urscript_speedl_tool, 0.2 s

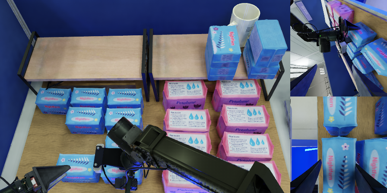R -113 784 261, -40 91 3, 4 -2 100, 73. L -232 633 207, 79 26 56, -39 91 12, 88. Camera 859, -5 83 55, 100 6 0

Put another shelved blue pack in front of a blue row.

speedl(in_tool([0.001, 0.004, -0.169, -0.02, 0.01, 0.04]), a=5) # right
rq_move(1) # right
speedl(in_tool([0.000, 0.000, 0.000, 0.00, 0.00, 0.00]), a=5) # left
rq_move(0) # left
